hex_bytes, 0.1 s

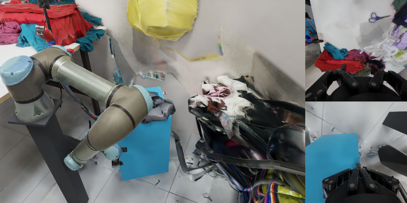R -223 1104 841, -9 78 62, -99 0 -14, 0. L -1043 227 1158, 9 88 48, -99 1 16, 87. Camera 652, 0 65 76, 100 1 0

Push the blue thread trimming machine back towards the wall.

7EE80D805800800800FFF80080080080080080000B
